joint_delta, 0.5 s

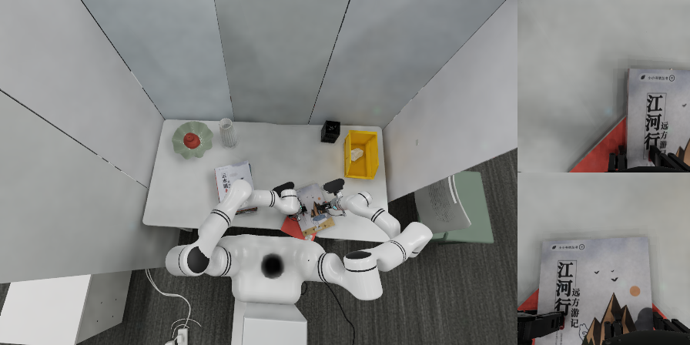R joints 21 76 -137 -91 -116 -52 192, 274 -256 26, 12 19 -97, 41 -90 -13, 43. L joints -86 -127 154 52 105 51 -285, 227 -135 27, 1 -24 -97, 39 -89 23, 32. Camera 16 49 1310, 30 1 -95, 6 -100 0

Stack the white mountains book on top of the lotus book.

R445453560483658521360497 L483569528620521452405497
